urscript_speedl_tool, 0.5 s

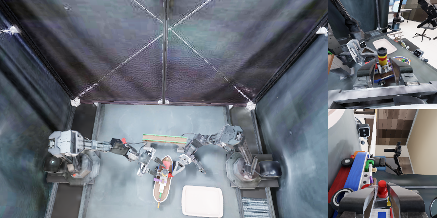R 67 1152 178, -57 -3 -82, 4 -100 1, 14. L 6 1107 187, 86 27 -44, -46 1 -89, 42. Camera 1251, 1 90 44, 100 -1 0

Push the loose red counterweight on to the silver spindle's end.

speedl(in_tool([0.000, 0.000, 0.000, 0.00, 0.00, 0.00]), a=5) # right
rq_move(255) # right
speedl(in_tool([0.056, -0.034, -0.084, 0.27, 0.02, 0.32]), a=5) # left
rq_move(84) # left
